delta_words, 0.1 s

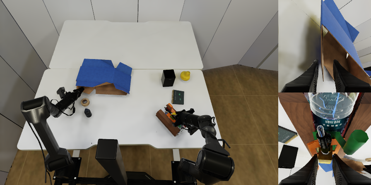R 233 874 413, -39 75 53, -79 2 -61, 22. L -355 934 615, 43 28 86, 62 -79 -5, 23. Camera 997, 2 84 54, 100 -3 0

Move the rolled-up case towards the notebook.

R down 5 away 1 tipleft 1 close 22 L right 7 down 9 away 16 tipnear 1 ccw 1 tipright 1 open 1
